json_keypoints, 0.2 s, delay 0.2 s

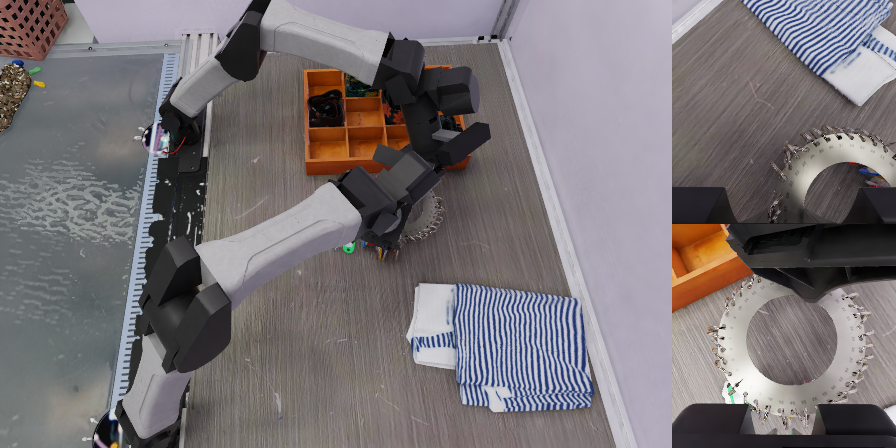R 389 -25 94, 23 41 -88, 87 -49 0, 12. L 485 89 90, 28 -48 -83, -81 -58 6, 27. Camera 291 -361 832, 3 45 -89, 100 -7 0
{"right": {"points": [361.9, -73.8, 199.6, 375.1, -16.7, 93.7, 403.2, -32.5, 93.6]}, "left": {"points": [450.6, 147.0, 188.9, 465.7, 75.3, 91.0, 503.7, 102.7, 88.1]}}

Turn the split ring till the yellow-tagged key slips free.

{"right": {"points": [364.5, -69.3, 194.1, 379.2, -11.4, 88.8, 407.0, -27.7, 88.7]}, "left": {"points": [450.6, 147.0, 188.9, 476.6, 83.2, 90.2, 492.7, 94.9, 88.9]}}
